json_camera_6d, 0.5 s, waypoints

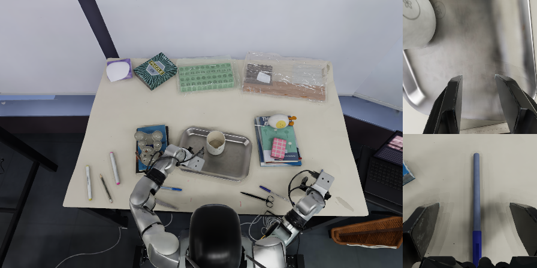R 454 199 1044, 42 -23 88, 82 50 -26, 74. L -45 103 1079, 31 21 93, -40 91 -7, 33. Camera 1052, -2 -45 -89
{"right": {"position": [0.454, 0.199, 1.044], "rotation": [0.381, -0.832, -0.403, 0.823, 0.504, -0.262], "gripper": 0.074}, "left": {"position": [-0.045, 0.103, 1.079], "rotation": [0.863, 0.351, -0.364, -0.403, 0.912, -0.073], "gripper": 0.033}}

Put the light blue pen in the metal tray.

{"right": {"position": [0.458, 0.194, 1.039], "rotation": [0.357, -0.831, -0.427, 0.823, 0.496, -0.278], "gripper": 0.056}, "left": {"position": [-0.093, 0.132, 1.042], "rotation": [0.891, 0.168, -0.421, -0.268, 0.944, -0.191], "gripper": 0.035}}
